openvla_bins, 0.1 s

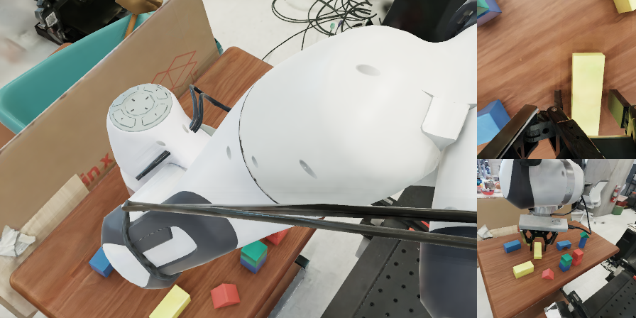R -103 119 883, 0 51 86, -91 36 -21, 52. Camera 836, 0 -51 -86

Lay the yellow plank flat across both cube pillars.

128 128 128 128 128 128 30
